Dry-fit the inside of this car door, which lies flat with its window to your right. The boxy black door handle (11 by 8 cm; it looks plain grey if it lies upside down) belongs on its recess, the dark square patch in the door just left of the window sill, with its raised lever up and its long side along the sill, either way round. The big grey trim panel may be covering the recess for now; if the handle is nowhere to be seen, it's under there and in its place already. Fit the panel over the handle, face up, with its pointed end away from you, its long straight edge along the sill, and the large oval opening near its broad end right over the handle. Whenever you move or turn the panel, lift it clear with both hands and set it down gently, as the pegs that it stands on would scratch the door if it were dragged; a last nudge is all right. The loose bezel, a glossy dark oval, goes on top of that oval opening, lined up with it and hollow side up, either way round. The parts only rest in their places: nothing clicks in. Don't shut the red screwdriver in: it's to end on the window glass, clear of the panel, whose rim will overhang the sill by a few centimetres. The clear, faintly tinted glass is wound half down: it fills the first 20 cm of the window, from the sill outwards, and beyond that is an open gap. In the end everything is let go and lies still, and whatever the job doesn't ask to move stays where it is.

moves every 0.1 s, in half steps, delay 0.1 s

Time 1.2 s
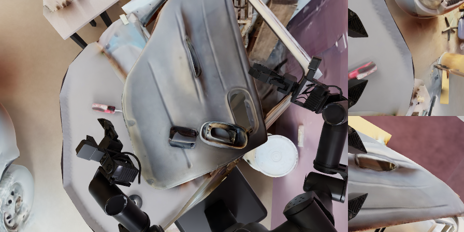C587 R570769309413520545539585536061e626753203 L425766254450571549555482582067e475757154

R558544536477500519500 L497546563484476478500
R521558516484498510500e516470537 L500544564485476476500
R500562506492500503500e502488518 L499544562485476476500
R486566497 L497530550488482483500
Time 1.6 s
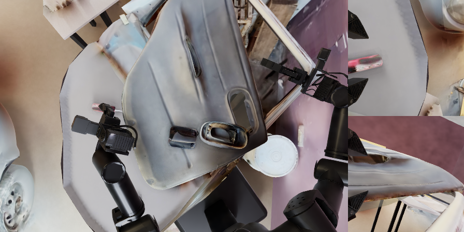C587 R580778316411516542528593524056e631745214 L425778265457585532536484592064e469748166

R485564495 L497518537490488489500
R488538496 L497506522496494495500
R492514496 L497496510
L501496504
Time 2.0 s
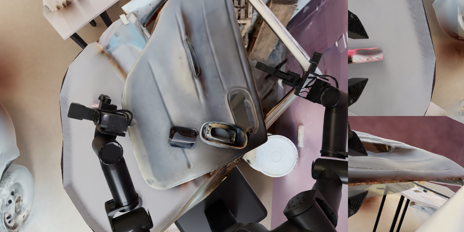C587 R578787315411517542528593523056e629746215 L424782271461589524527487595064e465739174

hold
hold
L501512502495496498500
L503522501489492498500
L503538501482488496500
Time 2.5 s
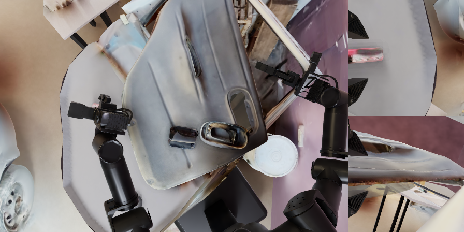C587 R578787315411517542528593523056e629746215 L424784271462590521525489596064e464737176

L501548504475484494500
L495548504483490500500
L475530501493496509500
L491532499
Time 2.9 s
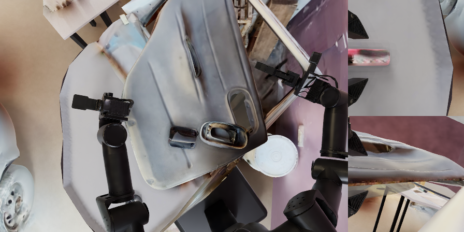C587 R578787315411517542528593523056e629746215 L426793272464593507517499599064e463726183

L492526496
L496510499499500503460
L493500498499500503460
L496496501500500500460
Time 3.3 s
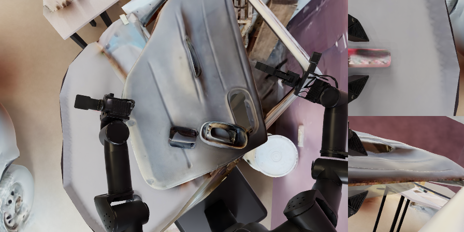C587 R578787315411517542528593523056e629746215 L425799272463593506517501599046e463723185

L497500499500500500475
L497500499500500500482
L497500499500500500482
L499502498500500500482
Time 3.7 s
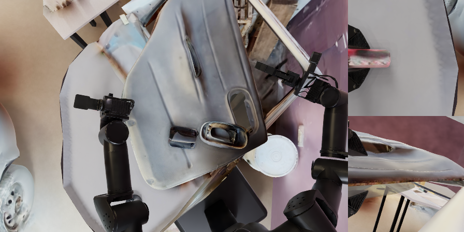C587 R578787315411517542528593523056e629746215 L425798272463593506517500599031e463723185

hold
hold
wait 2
L493480498500506500490
L489460498500514500490
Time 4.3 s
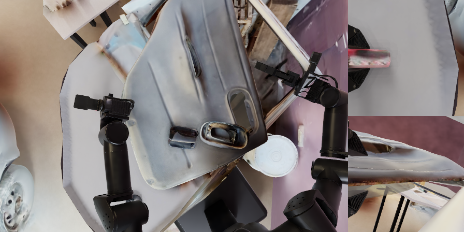C587 R578787315411517542528593523056e629746215 L425798272463593506518501598031e462723184

L478430497502526499490
L473410495500534500490
L464398496503534501490
L465392498503534501490e435450475
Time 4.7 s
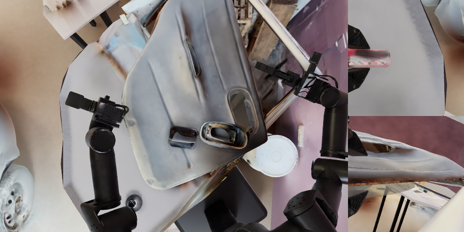C587 R578787315411517542528593523056e629746215 L422784271466593512537501593031e453722179

L501406508506534504490e450458480
L527420516506534511490
L582448526508536510490
L607462531509536512490
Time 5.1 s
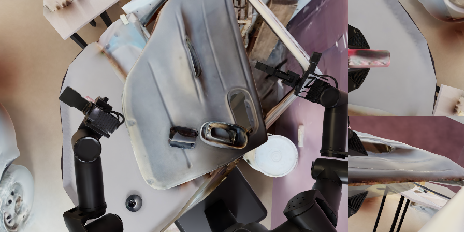C587 R578787315411517542528593523056e629746215 L426768273468592523559500581031e445717175

L622480532508534510490
L626488531507530508490e512500510
L626496531509526507490e514496514
L620494531510524511490
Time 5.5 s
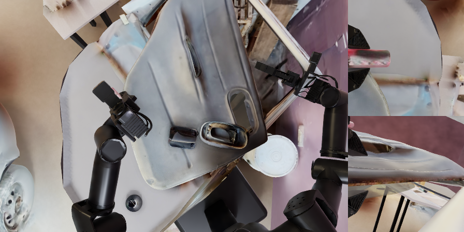C587 R578787315411517542528593523056e629746215 L449764278468588536575500567031e448719176

L622496532510522509490
L629502532509522507490
L630504529509522507490e540490532
L630504529506524506490e540482534
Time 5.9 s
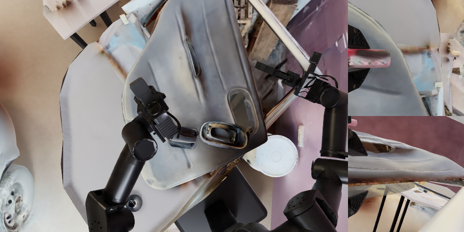C587 R578787315411517542528593523056e629746215 L469763284468583545582501557031e453720180

L611500530508522510490
L599502528509518507490
L566524517503510503490
L532542507e514496510
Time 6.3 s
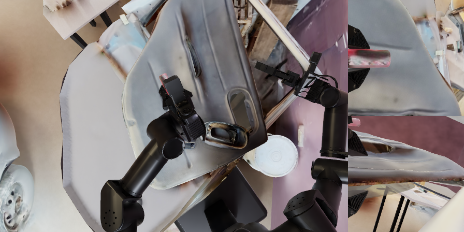C587 R578787315411517542528593523056e629746215 L491764290471579554589503545031e461718186

L507532502e501492502
L498506501
L497494503
L499496503
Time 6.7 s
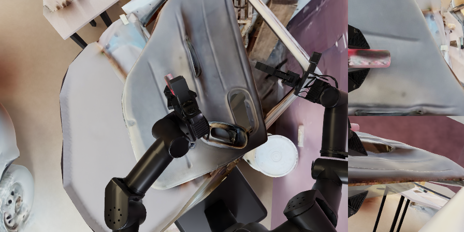C587 R578787315411517542528593523056e629746215 L496770290471579554590503543031e463718187

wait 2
L499502503
L499508503
L500510500
L502512499
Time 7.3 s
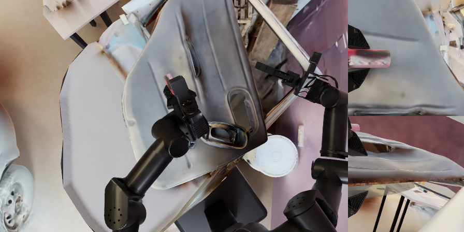C587 R578787315411517542528593523056e629746215 L495770291471579554590503543031e463718187

L502514499e492486503
L500514500e492482503
L494506502
L497508503
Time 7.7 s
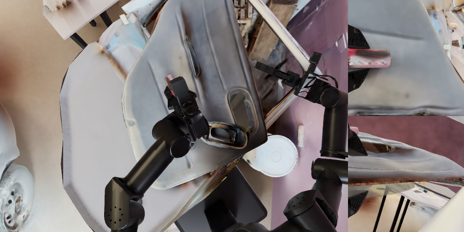C587 R578787315411517542528593523056e629746215 L496773290471579554590503543031e463716187

L499506503
hold
hold
hold
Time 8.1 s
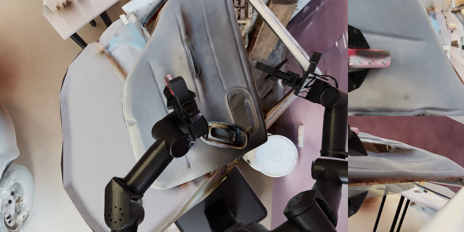C587 R578787315411517542528593523056e629746215 L495774291471579554590503544031e463716187

L502506499
L502510499
L502512499
L500512500
L500508500500500500525
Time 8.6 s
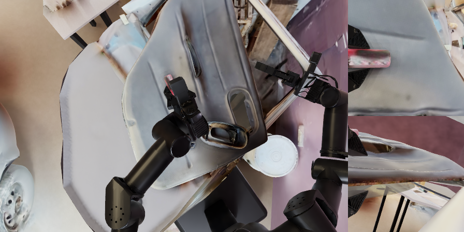C587 R578787315411517542528593523056e629746215 L495776291471579554590503543031e463717187

L499504498500500500525e494486502
L502502499500500500522e494486502
L494496502501502502509
L496496501
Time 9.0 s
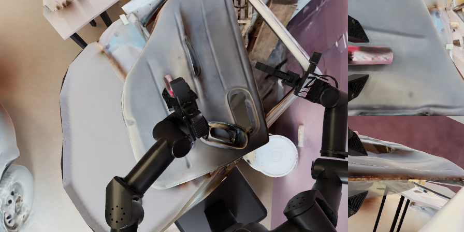C587 R578787315411517542528593523056e629746215 L496777290472579554590503543054e463716188

L496498499
hold
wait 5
L501482496
L502464489
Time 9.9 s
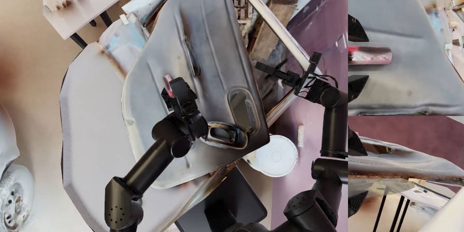C587 R578787315411517542528593523056e629746215 L496776291472579554590503543055e462715187

L492442477508500493500
L479434465513502484500
L444454446522504466500
L422474433530506453500
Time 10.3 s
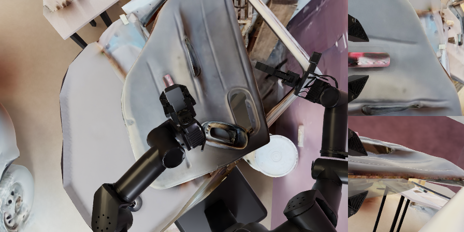C587 R578787315411517542528593523056e629746215 L495765285480577561591492540055e451715179

L398492418530504449500
L399494416528504449500
L389500417529504451500
L383504417529504451500
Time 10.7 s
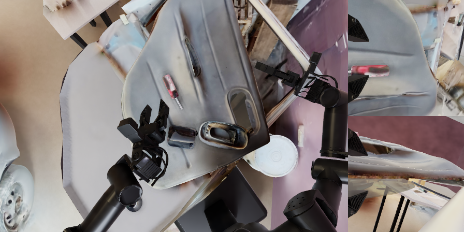C587 R578787315411517542528593523056e629746215 L479759271512562578583451526055e429721147

L374514416526504450500
L368516418528504449500e492488362
L376530428523500458500e504498405
L392546437518500462500
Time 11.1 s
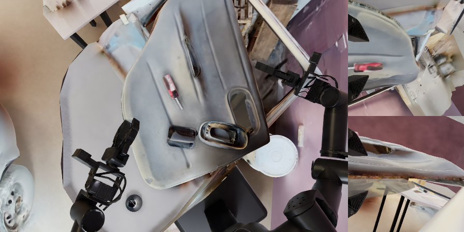C587 R578787315411517542528593523056e629746215 L457757257536533587560420506055e423719118

L439564461512502474500
L463580481505498485500
L495584493504502488500
L499588496505502490500
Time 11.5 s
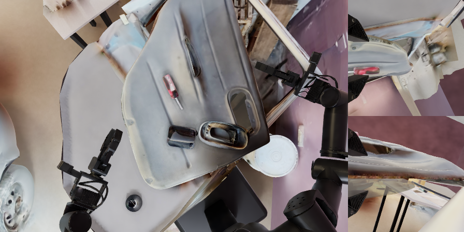C587 R578787315411517542528593523056e629746215 L446768250541518589545411497055e425722114

L501556497502500493500
L504526499
hold
hold
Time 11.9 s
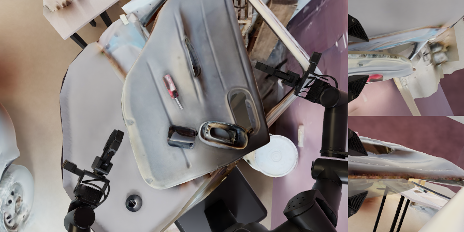C587 R578787315411517542528593523056e629746215 L445777249542515589542409495055e427727117

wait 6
R486498507499500496500 L511500524
R469496514499500492500 L523502547
R460488519499500492500 L532498559
R462488518500502494500 L529500556
R466488519 L522500543
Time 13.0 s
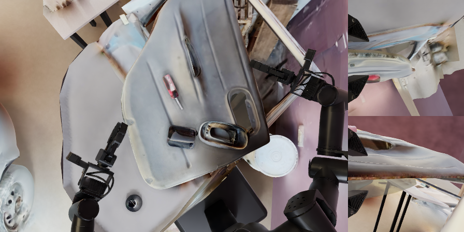C587 R572788317412523542534592521056e626747216 L449778258542515590542409496055e429730123

R469494515 L517500536
R471498515 L514502531
R469504514 L516502532
R484510510498500501460 L511500519501500502460
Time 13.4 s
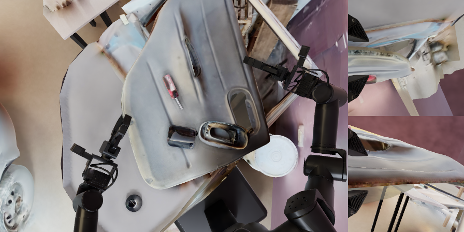C587 R566786321413523543534591522056e623749218 L453778265542515590541409495055e430733129

R498516507498498501460 L505498507501500502460
R503512503499500498460 L500502500498500501460
R501500502500500500469 L504500501500502500470
R500500500502500499469 L504500501500502500470
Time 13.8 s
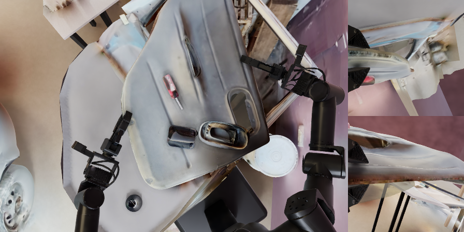C587 R565788322412523542534592521032e622748220 L453779266542515590542409496030e431733131

R500500500500500500469 L504498501500502500470
hold
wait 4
R498484507503500503490 L505482507503500501490
R496466512506500506490 L505466513506500500490
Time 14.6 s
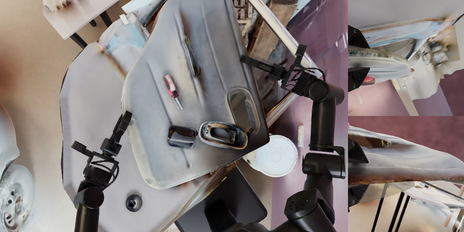C587 R565789322412523542534592521032e622748219 L453779266542515590542409496030e431733131

R496446512506500504490 L504446511508502499490
R495426510506500504490 L504428511508502499490
R495412510509498507490 L503412509508502499490
R498414507509498507490 L505414509506502500490
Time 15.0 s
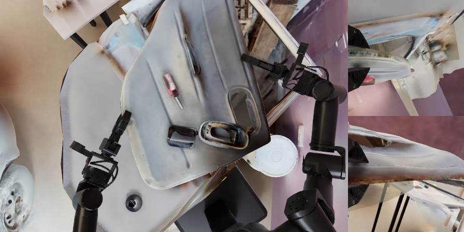C587 R565783322412523542535591521033e622748219 L453773267542515590542409495030e430731129

R481426494506498504490 L490428491506500498490
R463434486506496504490 L477436477506498500490
R433456469504492505490 L451458448504494499490
R411470456504490505490 L435474426504492499490e491478422
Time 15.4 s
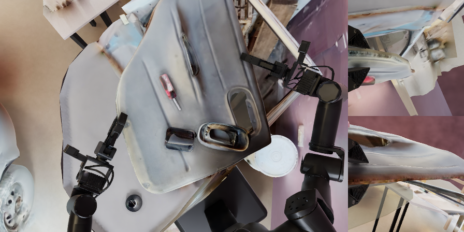C587 R561775320412524541535591522033e620750218 L450765262541515590542409496030e427727123

R397476446502488506490e475528471 L423484411504490499490e494472415
R397476444502488506490e481522471 L424488408503490497490
R398480441503488503490 L426494408501490497490
R396482442501488504490 L424494408500490500490
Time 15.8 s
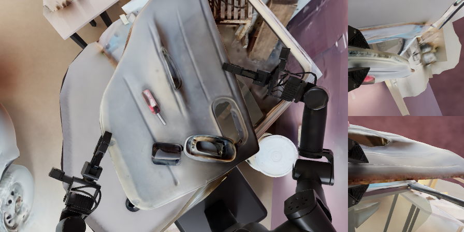C587 R542775309410525535534591523033e615755212 L435764245535514593540408499029e425720108

R394478443502488506490 L423490411502490499490
R394476443502488506490e479514478 L423490411502490499490
R393476441502488506490e486510480 L423490411500490500490
R396482436502488506490 L425494410500490500490
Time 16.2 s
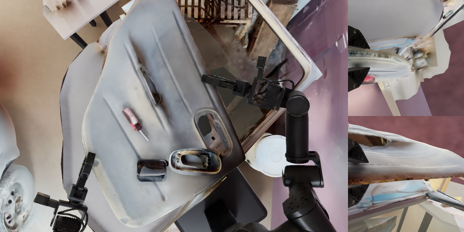C587 R523775298408526529533591524033e607760208 L420765226529515595539408502029e425710097

R395484434499488504490 L423498407500488500490
R393482435499488504490 L424496408500488500490
R392476437502488506490e481506494 L424494408500490500490
R392474437502488506490e488502502 L425494410501490502490
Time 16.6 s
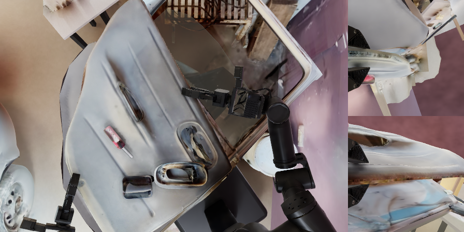C587 R503777286406527522532591524033e601762204 L406766208522516596538408506029e426701090

R395478434499486504490 L428496409498490501490
R394482432499486504490 L428500407498488501490
R399478439500488506490 L429496415499490503490
R407480443500490506490e483498512 L434500424498490501490
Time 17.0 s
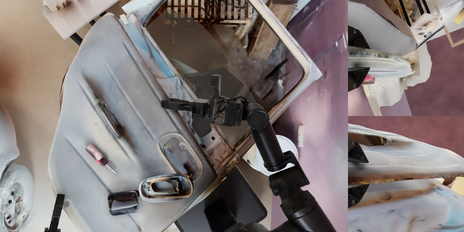C587 R485778274405529515532591526033e596763203 L393767189516517597536407510029e427696087

R434490460500492506490e508494523 L454510451501494502490
R459502475500492506490 L473522472
R479510489502496506490 L486530490
R485510495502498506490 L491528499
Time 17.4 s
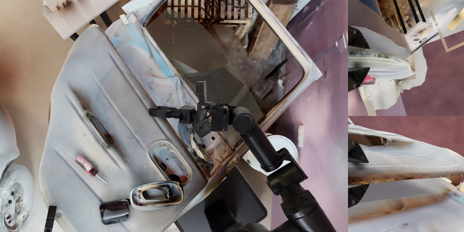C587 R474782268405529511531591526033e596763205 L386772180513518598536408512029e427698087

R490498497500498506490e516494515 L495512504
R492486496500498506490e516494515 L497498503
R490474497503498508490 L495490504
R489472498501498508490 L493488505
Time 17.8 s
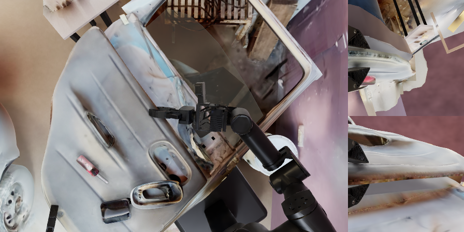C587 R474786268405529511531591526033e597762206 L385776179513518597536408513029e427701088

R490472497501498508490 L495488504
R490472497501498508490 L494488502
R490472497501498508490 L494488502
R490472497501498508490 L494486502
R490486491500498506490 L493500498500498500490
R490504484497498503490 L493514492
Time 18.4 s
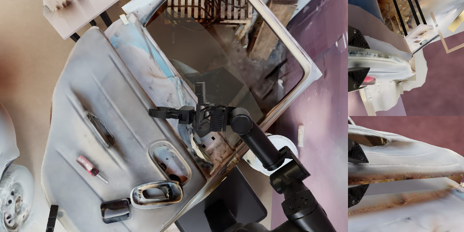C587 R474785268405528511530592526033e598762206 L385776179513518598536408512029e427701088

R494518483 L495522491497498499490
R496522484e515496505 L496522495
R494514489e517494511 L496516499
R495512491 L496514501
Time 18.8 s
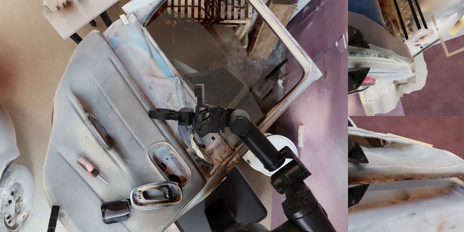C587 R474790266405529511531592525032e599762206 L385780178512520597535407514030e427704089

R497510492498500501490 L498506501
R501508496499500498490 L501502502500502500490
R502512495e512496509 L502502499
R503514497499500496490e512494510 L503500501
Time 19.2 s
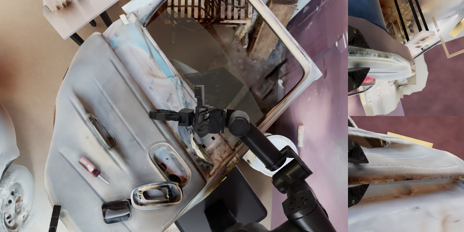C587 R474792266405529511531592525032e600762207 L385783177513521597534407515030e427706090

R502510499
R502508499
R502508499
R502508499
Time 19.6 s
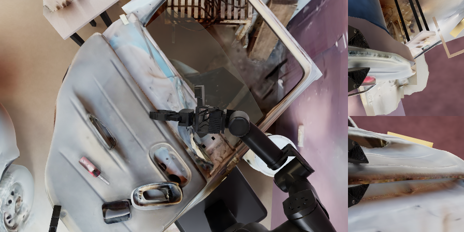C587 R474793265405530511532592524032e601761208 L385783177513520597535407515030e427706090

R502508499
R502508499
R502506499
R502506499
R502506499
R502504499
L501500502500500500514
R502502499
R502500499501500497516 L501500502500500500527
R502500499501500497516 L497502497500500500520
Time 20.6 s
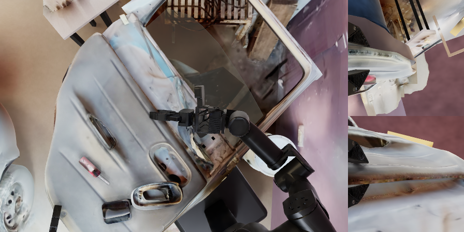C587 R474793265405530511532592524033e601761208 L386783178513520597535407514041e427706090

R502498499500500500517 L497504497500500500515
R504502501500502500509 L497504497500500500507
R530504500e532494501 L493500470
R554502497e552490496 L488496445
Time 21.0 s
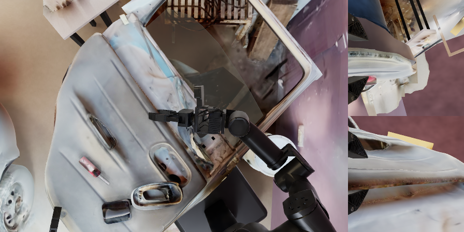C587 R474791265405529511531592525050e603761208 L386783177514519597535407513059e427706090

R571504497 L488496428495502504500
R579506501 L490492427494506506500
R584510527 L498468448497524520500
R584512548 L505450468498540535500
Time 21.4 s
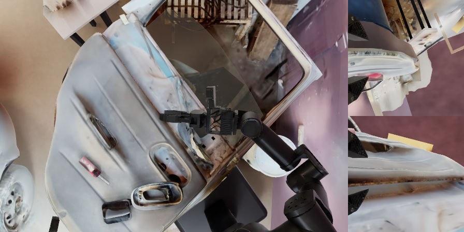C587 R486789264405529510530592525050e613758208 L386780166519520596540409511059e427704088

R584512567 L502432489501546542500
R585514569 L504432494501548542500
R584510572 L517442500502548542506
R582508572 L529452504503548544506
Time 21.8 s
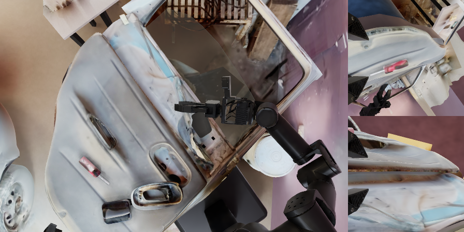C587 R501789275405529510530592525050e620753212 L390770162545531584564424493060e426699088

R582508572 L550470507502550542514
R582508572 L559478510502550542512
R566508559 L567488514502550540518
R551508547 L569490513501550542513
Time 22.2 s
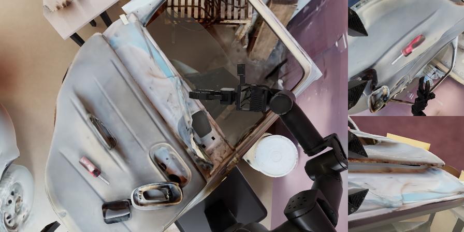C587 R515789287405529510531592525050e624747219 L401766163561546564577446465074e427693087

R530508525 L569492513501550542518
R517508513e496502501 L569490513502550540513
R508508505e495506498 L571490514502550540517
R509508507 L571490514502550542512
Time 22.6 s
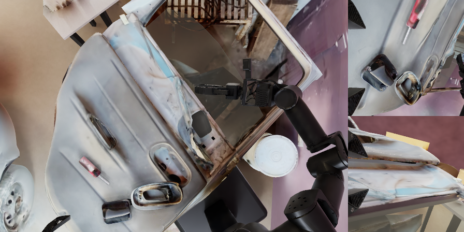C587 R519788290405529510531592525050e625745221 L416766165564565540571469437093e428686085

R511510507 L569490515502550542507
R511510507 L569490515500550540500
R510510505 L571494514500550540500e503472503
R510510505 L570498517502550540500e498480507
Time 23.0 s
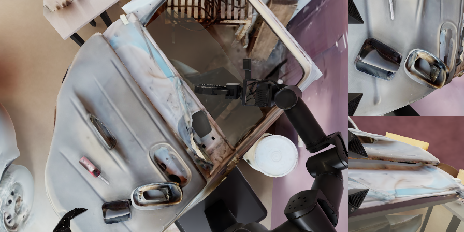C587 R519788291405529510531592525050e625746221 L431765168552583518550487414102e429682084

R508510505 L570516511500544534500
R508510505 L567528514500540530500
R510510505 L553528512499530522500
R510510505 L545522511501522515500
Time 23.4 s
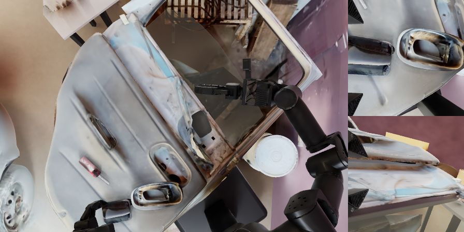C587 R519788291405529510531592525050e625746221 L443769171533594505523497403102e428682086

R510510505 L524512506500510506500
R510510505 L511504500
R510510505
R508508504 L497502499
